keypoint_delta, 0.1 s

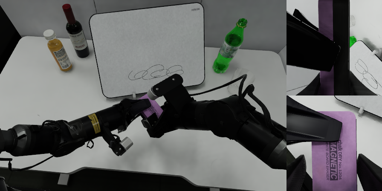R 32 476 225, -52 78 35, 73 20 65, 62. L 1 479 253, 84 23 49, -29 96 5, 25. Camera 685, 0 86 52, 100 0 0

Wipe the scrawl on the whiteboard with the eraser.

R500505501503501503497499497 L500500500507477499493524501
